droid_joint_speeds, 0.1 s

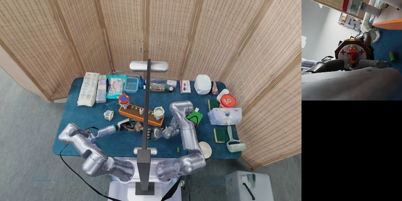R joints 110 -77 -16 -119 -14 31 111, 300 38 140, 41 91 1, 31 -13 -94, 29, tips -12 99 119, -23 129 134, -28 82 85, -45 82 78, -63 85 72. L joints -40 -82 1 -77 110 51 -99, 313 72 137, -29 -93 25, 82 -37 -43, 73, tips -1 79 136, 12 145 149, 16 84 79, 34 89 74, 51 88 66. Camera -188 -7 1331, 52 -1 -85, 2 -100 3

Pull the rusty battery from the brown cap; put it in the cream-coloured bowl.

[0.08, -0.03, 0.04, 0.09, 0.08, -0.07, 0.02, 0.74, 0.000, 0.000, 0.000, 0.000, 0.000, 0.000, 0.000, 0.000, 0.000, 0.000, 0.000, 0.000, 0.000, 0.000, 0.000, 0.00, 0.00, 0.00, 0.00, 0.00, 0.00, 0.00, 0.74, 0.000, 0.000, 0.000, 0.000, 0.000, 0.000, 0.000, 0.000, 0.000, 0.000, 0.000, 0.000, 0.000, 0.000, 0.000]
